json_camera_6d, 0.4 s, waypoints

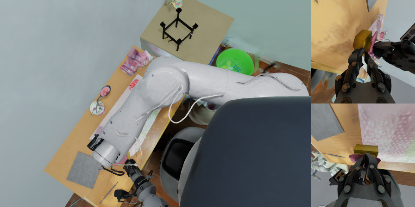R -178 250 785, -10 38 92, 56 -74 36, 0. L -136 285 791, -57 -46 68, -37 -59 -72, 0. Camera 972, 0 -24 -97
{"right": {"position": [-0.178, 0.250, 0.785], "rotation": [-0.822, -0.553, 0.137, 0.561, -0.743, 0.364], "gripper": 0.000}, "left": {"position": [-0.136, 0.285, 0.791], "rotation": [-0.734, 0.658, -0.168, -0.368, -0.593, -0.716], "gripper": 0.000}}

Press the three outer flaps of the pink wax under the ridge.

{"right": {"position": [-0.177, 0.250, 0.787], "rotation": [-0.822, -0.552, 0.141, 0.562, -0.745, 0.361], "gripper": 0.000}, "left": {"position": [-0.140, 0.282, 0.790], "rotation": [-0.735, 0.657, -0.170, -0.362, -0.591, -0.721], "gripper": 0.000}}
